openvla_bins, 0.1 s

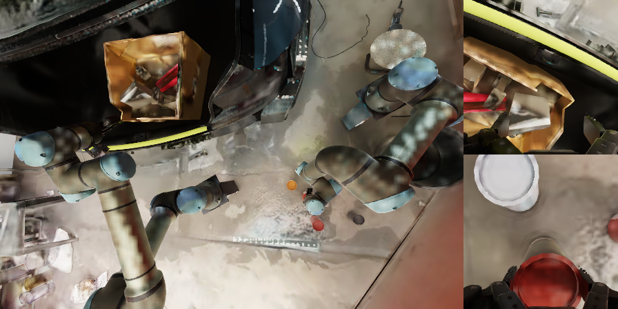R 483 275 1220, 27 9 96, -2 100 -9, 71. L -464 -108 748, -1 -32 95, -84 52 17, 87. Camera 1444, -27 -9 -96

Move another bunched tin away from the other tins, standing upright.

128 128 127 128 128 128 89 128 128 128 128 128 128 255
